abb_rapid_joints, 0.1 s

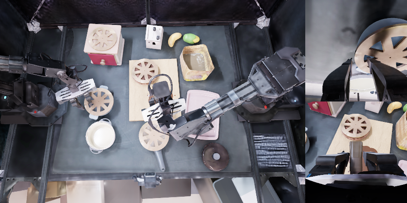R joints 24 18 3 -49 83 112, -30 -34 152, 72 21 -66, 28 -96 1, 24. L joints 11 -23 57 -20 54 -93, -29 266 66, -26 -10 -96, 41 -91 -2, 25. Camera -282 -15 874, 32 0 -95, -2 -100 -1
T_ROB_R: MoveAbsJ [24.3,17.7,3.0,-49.0,82.5,111.9], vmax, fine, tool0;
T_ROB_R: g_MoveTo 24.0;
T_ROB_L: MoveAbsJ [11.5,-23.0,57.4,-19.8,54.1,-92.6], vmax, fine, tool0;
T_ROB_L: g_MoveTo 25.2;

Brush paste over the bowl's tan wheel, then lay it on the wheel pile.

T_ROB_R: g_MoveTo 0.0;
T_ROB_L: MoveAbsJ [11.4,-23.0,57.4,-19.7,54.0,-92.9], vmax, fine, tool0;
T_ROB_L: g_MoveTo 21.0;
